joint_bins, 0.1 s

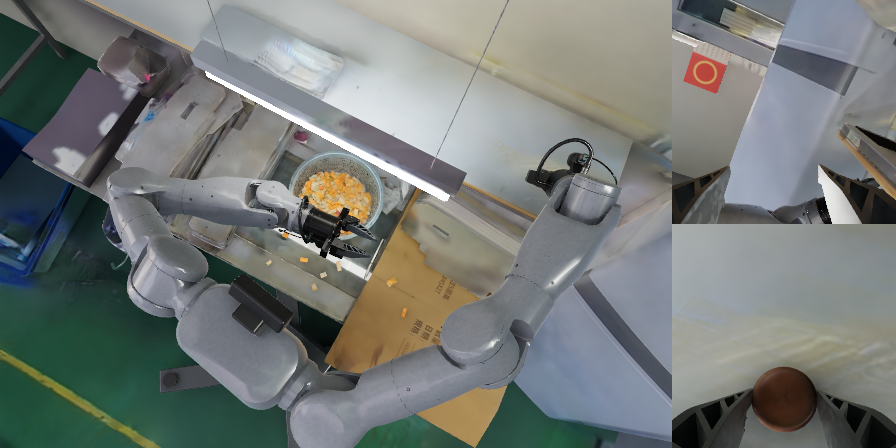R joints 30 -63 -55 -41 111 48 32, 677 -282 379, 54 19 -82, 33 -94 0, 33. L joints 63 -30 -34 -124 105 -4 21, 327 -51 300, 23 -97 0, 90 22 -38, 48. Camera 45 -164 1373, 24 18 -95, 62 -79 1

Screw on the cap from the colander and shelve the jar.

127 128 128 128 128 127 128 0 128 128 128 128 128 128 128 152
